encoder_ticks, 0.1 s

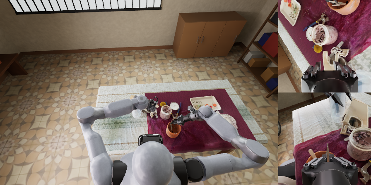R joints -144 -7 99 100 55 -19 -63, 399 -252 110, 11 70 -70, 93 -32 -17, 8. L joints -34 -65 63 -99 -1 29 54, 542 -110 180, 43 -38 -82, -56 60 -57, 39. Camera -116 49 1173, 63 -4 -77, -7 -100 -1
406,1972,3175,3191,2676,1829,1331,8,1661,1306,2764,926,2038,2382,2658,39

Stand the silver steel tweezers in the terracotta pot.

394,1962,3167,3183,2680,1840,1340,6,1661,1306,2764,926,2038,2382,2658,40
